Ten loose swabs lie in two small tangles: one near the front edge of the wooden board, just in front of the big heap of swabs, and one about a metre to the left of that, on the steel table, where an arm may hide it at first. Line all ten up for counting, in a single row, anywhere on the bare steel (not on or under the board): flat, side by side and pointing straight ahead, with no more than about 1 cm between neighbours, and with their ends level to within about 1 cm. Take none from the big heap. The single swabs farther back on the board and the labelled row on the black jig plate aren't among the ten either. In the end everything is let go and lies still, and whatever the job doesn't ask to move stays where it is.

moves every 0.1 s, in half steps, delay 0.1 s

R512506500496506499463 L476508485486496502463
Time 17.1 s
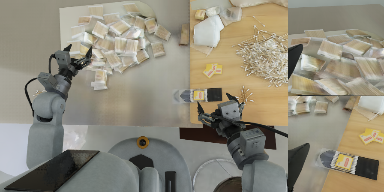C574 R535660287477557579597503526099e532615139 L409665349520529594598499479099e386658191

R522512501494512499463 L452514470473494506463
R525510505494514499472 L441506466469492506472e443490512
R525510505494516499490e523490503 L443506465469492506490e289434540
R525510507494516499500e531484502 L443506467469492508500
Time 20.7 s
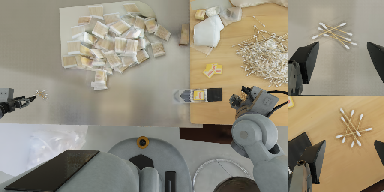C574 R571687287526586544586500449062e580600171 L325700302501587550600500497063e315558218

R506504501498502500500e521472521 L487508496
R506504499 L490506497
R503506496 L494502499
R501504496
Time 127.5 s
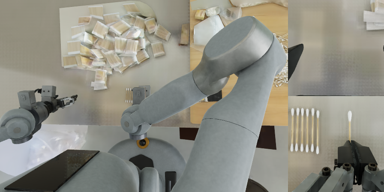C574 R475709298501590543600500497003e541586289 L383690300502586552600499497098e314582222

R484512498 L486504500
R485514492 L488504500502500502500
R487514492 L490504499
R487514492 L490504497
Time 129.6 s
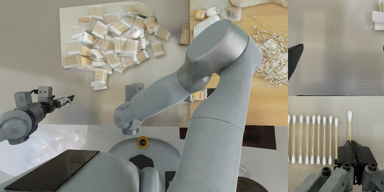C574 R467715303501590544600500497003e533590292 L379690300502585553600500497098e313580219

R494518499
R494518497
R495518495
R495514495
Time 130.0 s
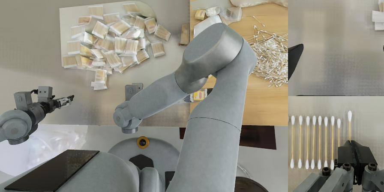C574 R466718304501590544600500496003e531592292 L379690300502585553600500497098e313580219

R497514494
R495516493e486506502
R497516492e486506502
R499510494
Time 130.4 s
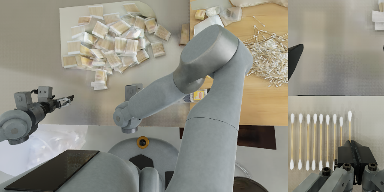C574 R465720304501590544600500497003e530593292 L379690300502585553600500497098e313580219

R501504496
R499504494
R499504494
R499504494
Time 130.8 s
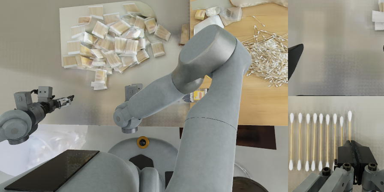C574 R465720304501590544600500497003e529593292 L379690300502585553600500497098e313580219

R499502496
hold
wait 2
R500500500500500500505
R500500500500500500505
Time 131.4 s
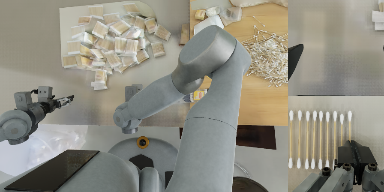C574 R465721303501590543600500497004e529594292 L379690300502585553600500497098e313580219

hold
hold
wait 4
R500484500
R500468500
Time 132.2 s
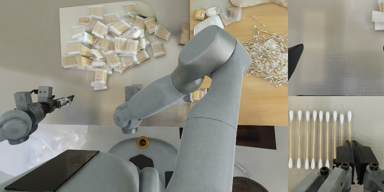C574 R465721303501590543600500497006e529593292 L379690300502585553600500497098e313580219

R501450506
R500442514
R499462510
R499482508
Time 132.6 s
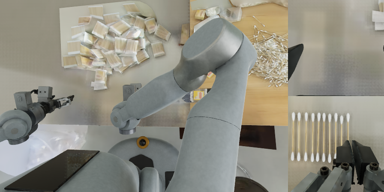C574 R465713302501590543600500497006e531589293 L379690300502585553600500497098e313580219

R505494509
R505494509
R503494510
R501494508
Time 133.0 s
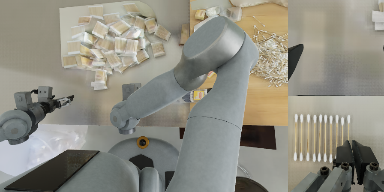C574 R465712302501590543600501497006e531588293 L379690300502585553600500497098e313580219

R501496504
R502498502
hold
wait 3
R496476499498500500540
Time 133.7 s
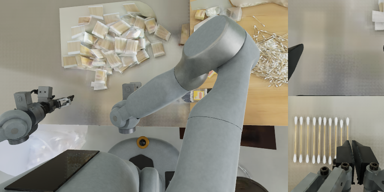C574 R465712303501590543600500497006e531587293 L379690300502585553600500497098e313580219

R491452495496500501540
R477440493496500501540
R470444488496500501540
R461448483496498501540
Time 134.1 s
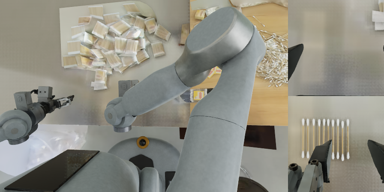C574 R464704302502591541600500496052e532582293 L379690300502585553600500497098e313580219

R457450480496498501539
R453454478496498503524e482494504
R451458478496498503512e482500504
R470476484
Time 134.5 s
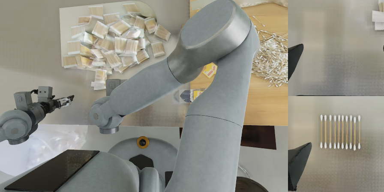C574 R456694299502592538600500496096e529579295 L379690300502585553600500497098e313580219

R485494490
R499502496
R499502496
R499502496
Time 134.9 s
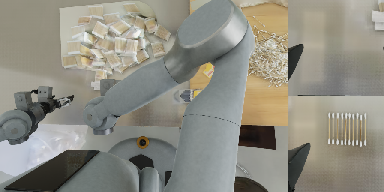C574 R453692297501593538600500497097e528579295 L379690300502585553600500497098e313580219

R499502496
R499502496
hold
hold
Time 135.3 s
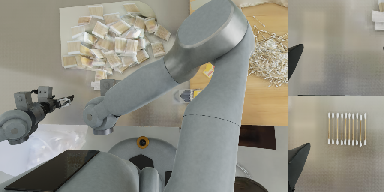C574 R453692297501593538600500497097e528579295 L379690300502585553600500497098e313580219

hold
hold
hold
hold
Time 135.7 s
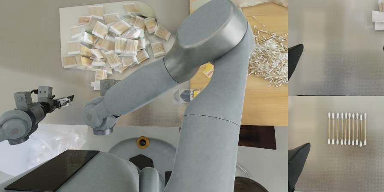C574 R453692297501593538600500497097e528579295 L379690300502585553600500497098e313580219

hold
hold
hold
hold
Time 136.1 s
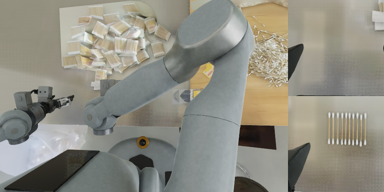C574 R453692297501593538600500497097e528579295 L379690300502585553600500497098e313580219

done
